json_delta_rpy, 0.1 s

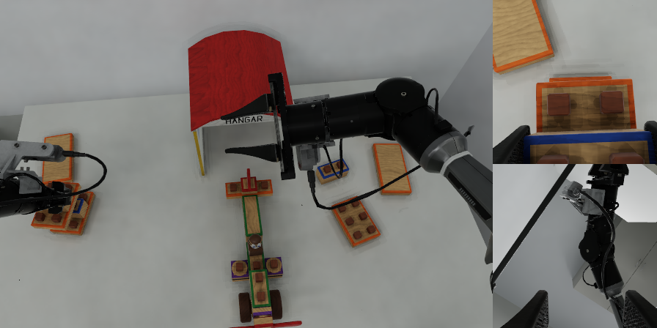R 344 18 325, 9 97 -21, -83 -4 -56, 44. L 389 368 116, 48 -11 -87, -20 -98 1, 63. Camera 31 36 772, 50 -6 -86, -11 -99 0

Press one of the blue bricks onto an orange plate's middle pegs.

{"right": {"grip": 0.48}, "left": {"position": {"x": 2.6, "y": 0.0, "z": -0.4}, "rotation": {"roll": 0.1, "pitch": -0.1, "yaw": 0.0}, "grip": 0.24}}
